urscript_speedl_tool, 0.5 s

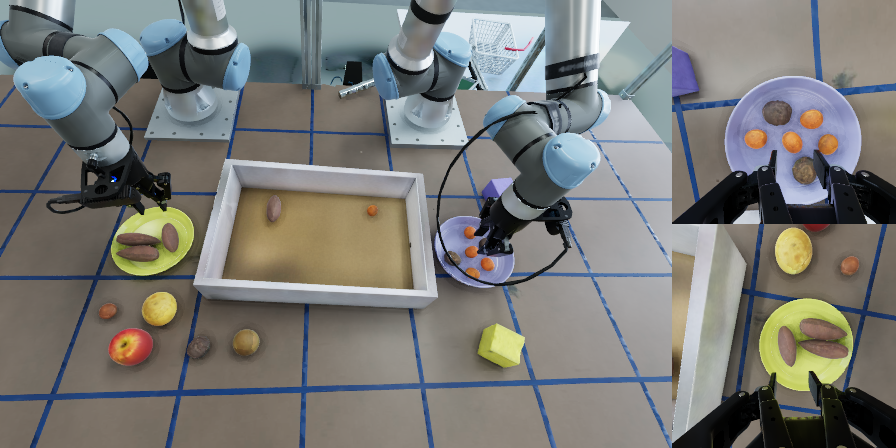R -367 590 374, 0 100 0, -98 0 -21, 43. L 385 635 334, 0 100 0, -8 0 -100, 45. Camera 708, 5 86 50, 100 -6 0

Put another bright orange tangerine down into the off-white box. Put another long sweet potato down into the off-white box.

speedl(in_tool([0.002, 0.000, 0.027, 0.00, 0.00, 0.00]), a=5) # right
rq_move(131) # right
speedl(in_tool([0.000, -0.001, 0.034, 0.00, 0.00, 0.01]), a=5) # left
rq_move(123) # left
